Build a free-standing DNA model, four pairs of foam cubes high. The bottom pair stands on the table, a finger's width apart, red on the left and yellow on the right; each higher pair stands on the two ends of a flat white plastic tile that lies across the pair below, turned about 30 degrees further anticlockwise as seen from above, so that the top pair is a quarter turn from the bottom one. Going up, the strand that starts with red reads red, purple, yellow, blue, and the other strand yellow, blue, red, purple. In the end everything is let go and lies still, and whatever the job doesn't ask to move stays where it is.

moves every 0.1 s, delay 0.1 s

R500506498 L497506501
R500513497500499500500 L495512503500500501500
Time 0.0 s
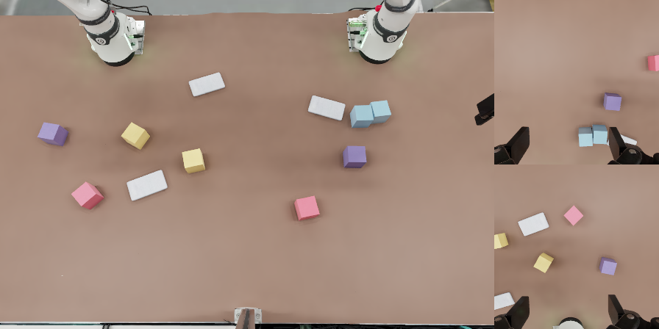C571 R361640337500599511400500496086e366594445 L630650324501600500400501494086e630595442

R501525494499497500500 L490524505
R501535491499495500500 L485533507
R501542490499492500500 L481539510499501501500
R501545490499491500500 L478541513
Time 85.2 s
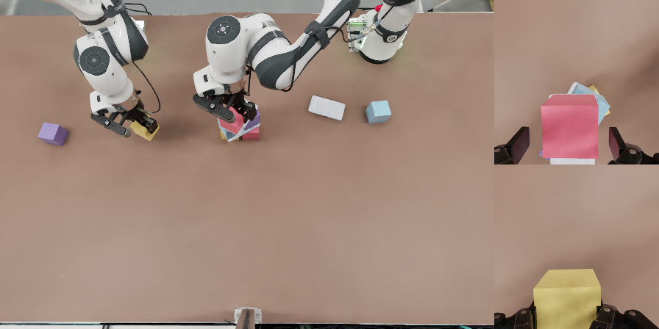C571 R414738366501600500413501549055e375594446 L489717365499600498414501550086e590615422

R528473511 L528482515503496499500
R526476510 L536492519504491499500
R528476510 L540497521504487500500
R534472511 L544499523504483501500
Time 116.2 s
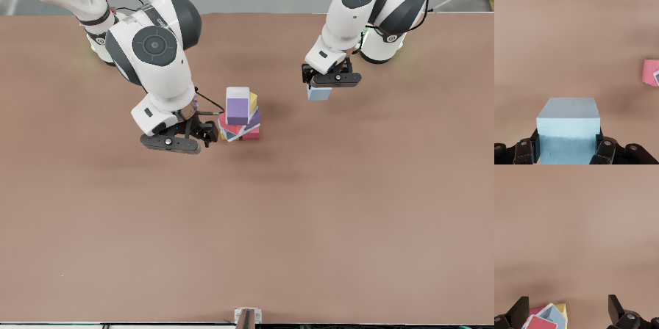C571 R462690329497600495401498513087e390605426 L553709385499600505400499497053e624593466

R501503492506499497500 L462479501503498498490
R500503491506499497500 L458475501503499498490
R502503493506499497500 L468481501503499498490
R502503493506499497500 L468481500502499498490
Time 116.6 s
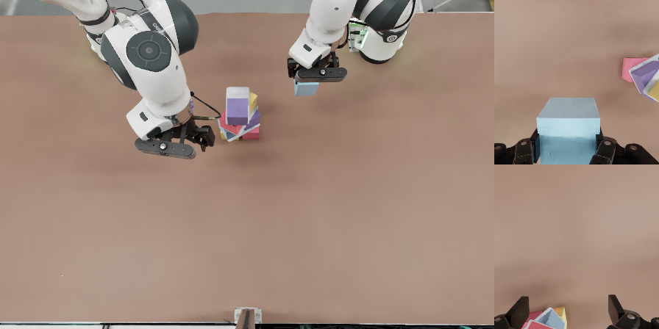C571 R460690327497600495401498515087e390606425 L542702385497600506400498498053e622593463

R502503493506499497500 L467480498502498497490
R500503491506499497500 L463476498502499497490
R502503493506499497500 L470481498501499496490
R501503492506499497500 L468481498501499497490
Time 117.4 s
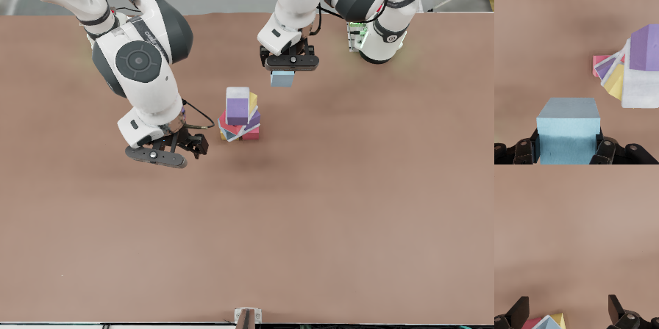C571 R456690322497600495402498518087e390607423 L524690385497600507400497499053e616594454

R502503492506497497500 L455485497501499497490
R504503495506497497500 L452490497501499497490
R507503498506497496500 L451496497502499497490
R507503500506497496500 L450499496502499497490
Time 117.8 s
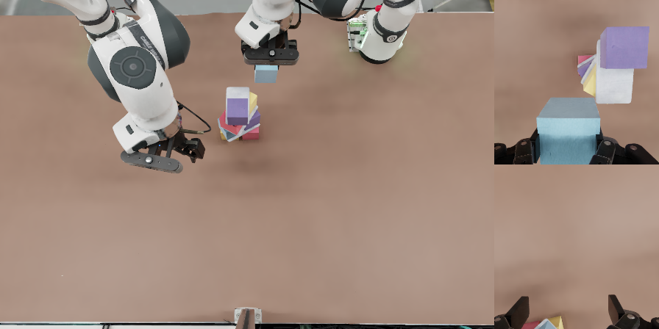C571 R454690320497600495402498519087e390608422 L511685385497600506400497501053e611596447

R507503500506497497500 L451502495502499497490
R505502498504498497500 L452505495501498497490
R505501497502499498500 L462509496501498497490
R504500498 L472513497501498496490
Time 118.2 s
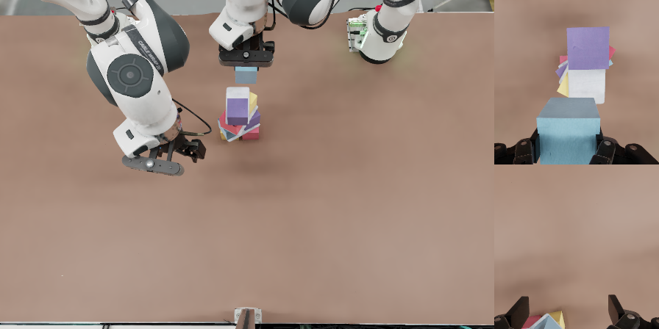C571 R455691320499600500401499517087e390609420 L498686385497600507400497502053e604600438

R503498500 L484516497501498496490
R502498502 L491517497500497497490
R500498502 L496517497500497497490
L497517497499497498490
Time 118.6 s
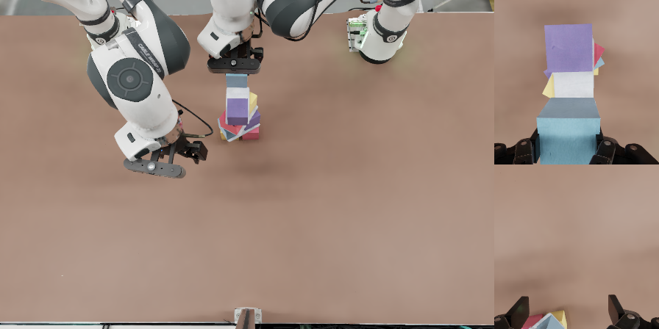C571 R457691319500600500401500516087e391610419 L493691385498600509400498502053e600604433

R498500501 L496518497498498498490
R498500501 L497520498498498498490
R498500501 L498517499498498498490
R499500502 L498516499498497498490
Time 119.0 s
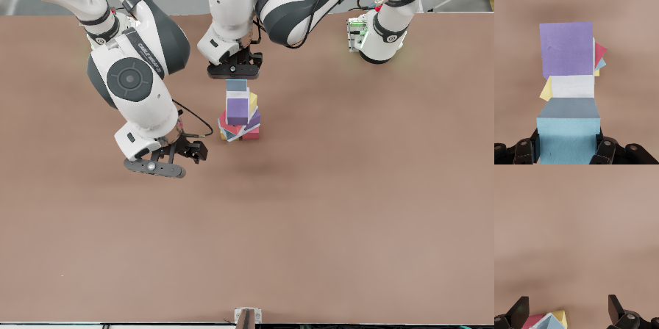C571 R457691319500600500401500516087e391610419 L492695384499599510400499502053e599605431

R499500502 L499514498497497498490
R499500502 L499514498497497499490
R499500502 L499512498497498499490
R499500502 L500512498498498498490
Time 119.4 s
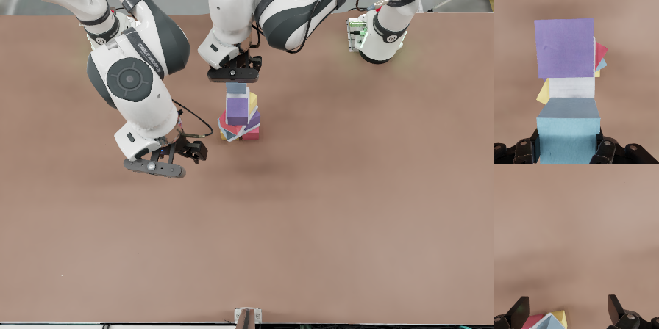C571 R456691319500600500401500516087e391610419 L492699384499599510400498502053e598606431

R499500502 L500512498498498498490
R499500502 L500513497498498498490
L499511497497498498490
L499509497497498498490
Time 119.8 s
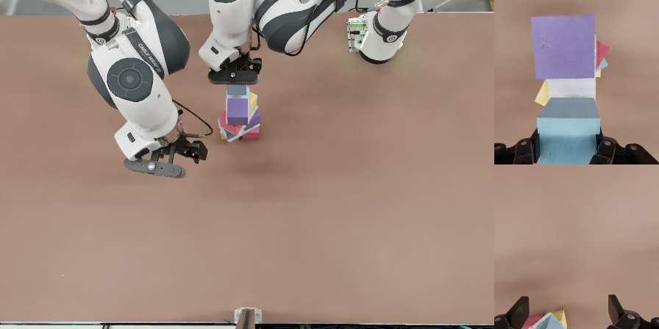C571 R456691320500600500401500516087e391610419 L492701384499599510400499502053e598606430

L499506498497497499490
L499504498498497499490
L500504498498497499490
L501503498498498498490
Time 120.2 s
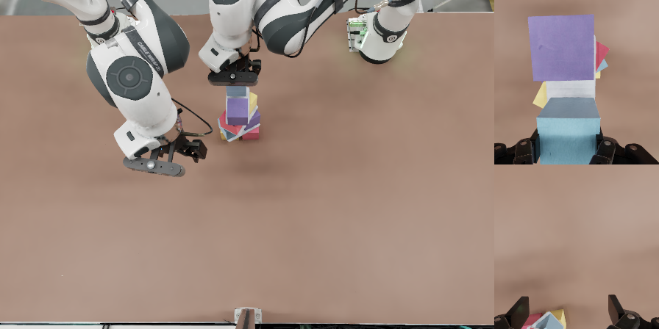C571 R456691320500600500401500516087e390609419 L492702384499600510400499502053e597606430

R501500498 L500503499498498498490
R501500498 L500502500
R501500498
R501500498
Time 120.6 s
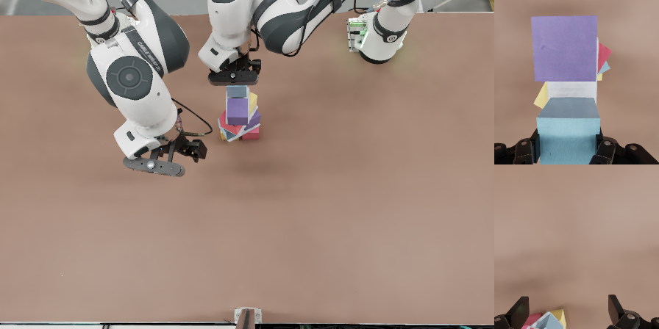C571 R456691320500600500401500516087e390609419 L492703384500600508400500500053e597606430

R501500498
hold
hold
hold
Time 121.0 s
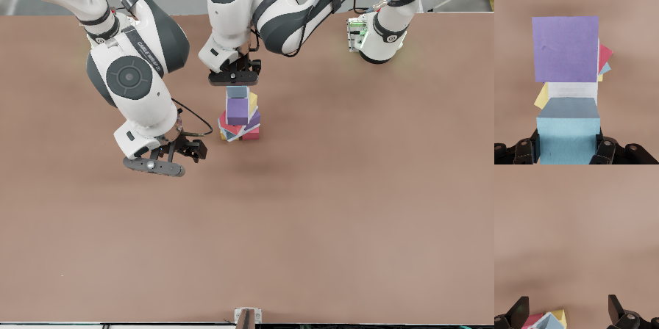C571 R456691320500600500401500517087e390609419 L492703384500600508400500499053e597607430

hold
L500502496
L500505492
L499507490
L498508489
L497505492
L496502494
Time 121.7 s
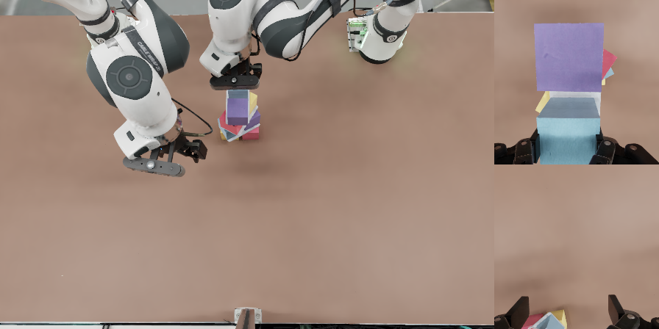C571 R456691320500600500401500517087e390609419 L493705382501600508400501499053e596607429

L496500496
L497498497
L497498497
L497498498
L498499498
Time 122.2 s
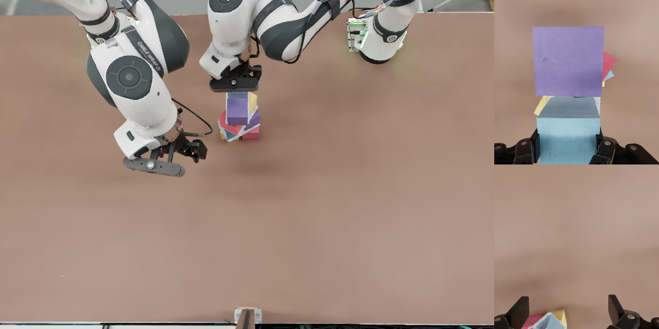C571 R456691320500600500401500517087e390609419 L492705381501600508400501499053e596608428

L498500498
L499500499
hold
L500501500500501501534
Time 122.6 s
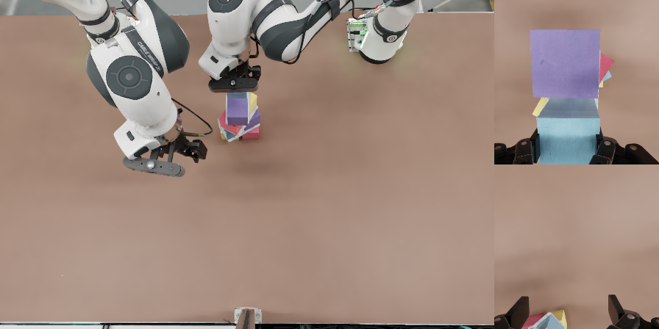C571 R456691320500600500401500517087e390609419 L492705381500600508400501499053e596608428

L501501500500501501534
L501501500500501500534
L502501501500500500526
L502495502500500500514
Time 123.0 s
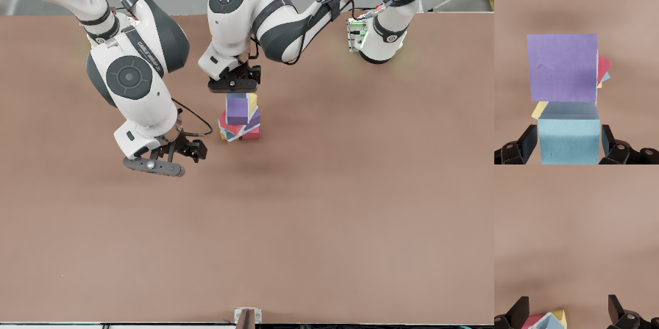C571 R456691320500600500401500517087e390609419 L491705380500600508400500500078e596608428

L502488502
L504474503
L507461505
L521455511
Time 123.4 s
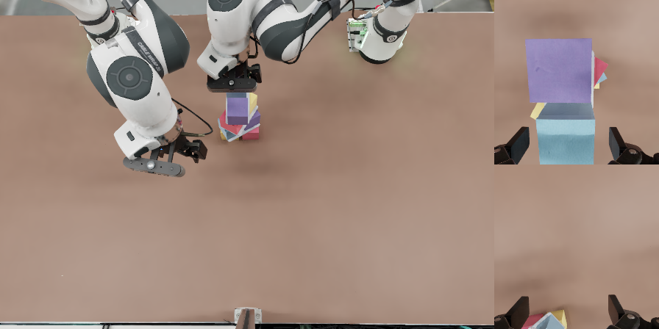C571 R456691320500600500401500517087e390609419 L490703380499600507400499500086e596608428

L534453517
L545461523
L552472526501499499500
L557485529500498498500
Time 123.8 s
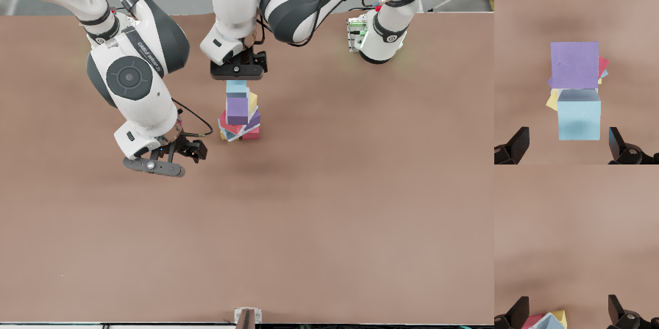C571 R456691320500600500401500517087e390610419 L495691381499600506400499501086e601603433

L559493531
L558497531499498499500
L556499528
L549499524498498501500
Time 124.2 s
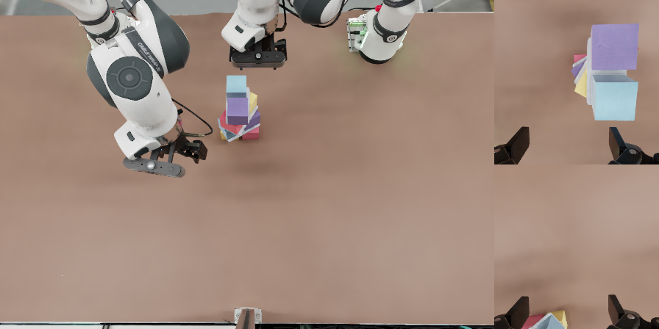C571 R456691320500600500401500517087e390610419 L509688387501600506400501501086e609597444

L543499520497497501500
L536499517497497501500
L531499516498497502500
L529498515498497502500
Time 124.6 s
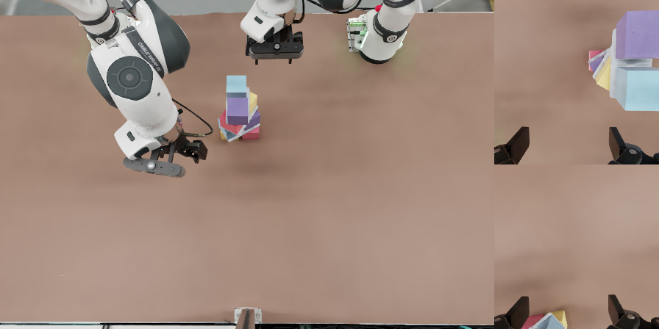C571 R456691320500600500401500517087e390610419 L519688391502600504400502500086e615594454

L528498513498497502500
L528498513498497502500
L527498513498498502500
L522498512499498502500
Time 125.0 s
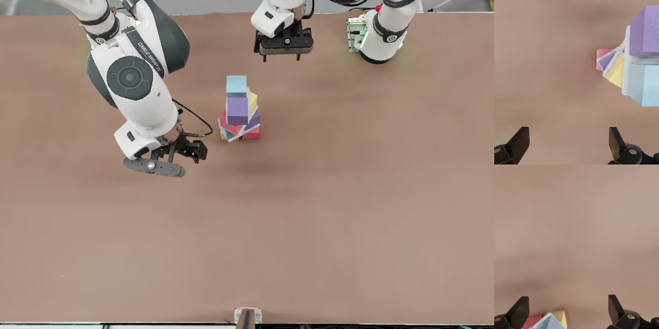C571 R456691320500600500401500517087e390610419 L524689393502600502400502499086e618593460

L521497511499498502500
L519497511499498502500
L518497510500498503500
L516498510500498503500
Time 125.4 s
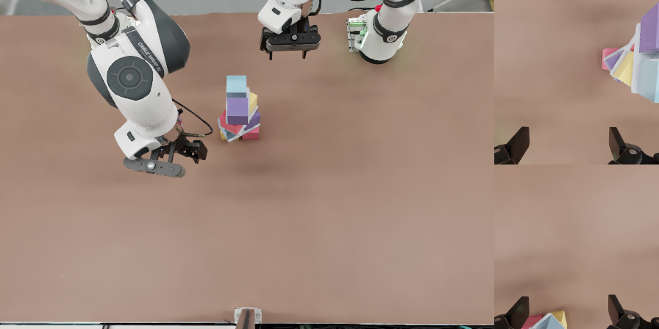C571 R456691320500600500401500517087e390610419 L528689394502600500400502499086e621593464

L516498510500498503500
L516498510500498503500
L517498510500498502500
L514497510500498502500
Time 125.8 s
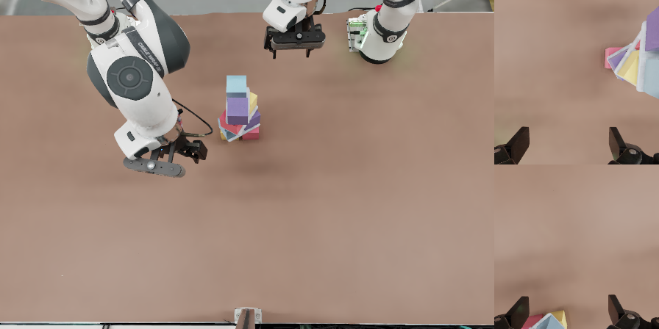C571 R456691320500600500401500517087e390610419 L531689395502600500400502499086e622593467

L512497509500498503500
L509497508500498503500
L508497508500498503500
L507498507501498503500
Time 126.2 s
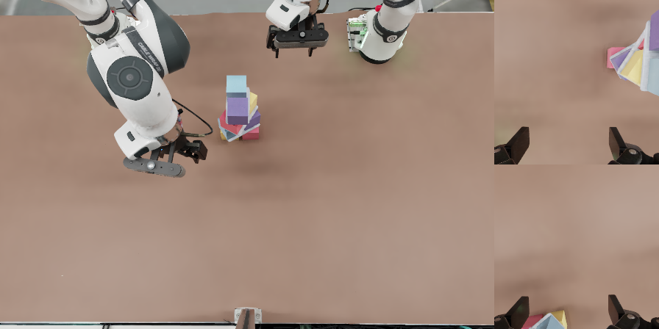C571 R456691320500600500401500517087e390610419 L532689396502600499400502498086e623593469

L507498507501498503500
L507498506
L505498504
L503498503
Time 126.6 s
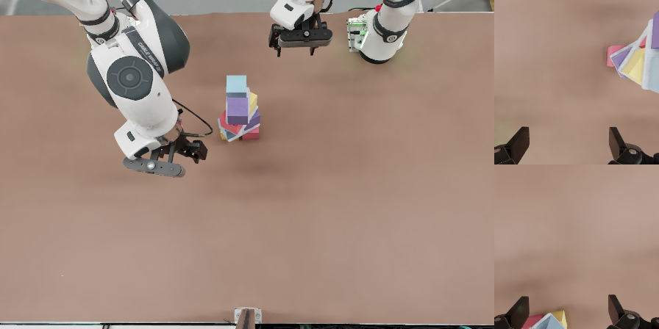C571 R456691320500600500401500517087e390610419 L534688397500600500400500497086e625593471

L500499502
L498501501
L497501500
L497502500
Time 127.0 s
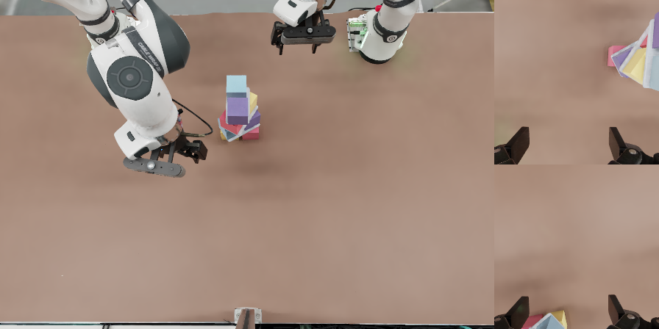C571 R456691320500600500401500517087e390610419 L535688398499600500400499497086e626593473

L498501499
L498501499
L498501499
L498501499
L498501500
L498501500
L498501499
L498501499
L498500499
L498499499
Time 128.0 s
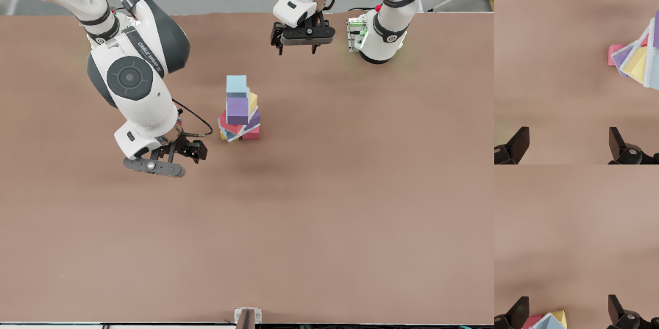C571 R456691320500600500401500517087e390610419 L535688398500600500400500497086e626593472

L498498499
L499499499
hold
hold
